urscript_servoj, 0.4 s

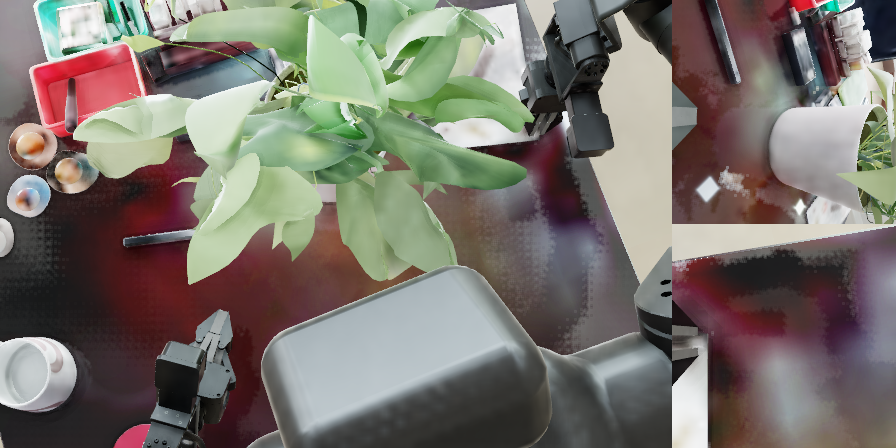R joints -38 -51 48 -64 54 -71 53, 341 -363 26, -16 11 -98, 23 97 7, 9. L joints 58 36 -6 -140 9 19 -3, 211 140 111, 67 -47 -57, -57 -82 0, 0. Camera 77 35 1153, 19 -7 -98, -34 -94 0
servoj([-0.6566, -0.8944, 0.8380, -1.1085, 0.9456, -1.2479, 0.9266]) # right
rq_move(233) # right
servoj([1.0072, 0.6307, -0.1023, -2.4494, 0.1490, 0.3235, -0.0443]) # left
rq_move(255) # left

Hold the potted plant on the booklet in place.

servoj([-0.7493, -0.8243, 0.8619, -0.9697, 1.0361, -1.2993, 0.8556]) # right
rq_move(255) # right
servoj([1.0082, 0.6305, -0.1030, -2.4501, 0.1488, 0.3239, -0.0442]) # left
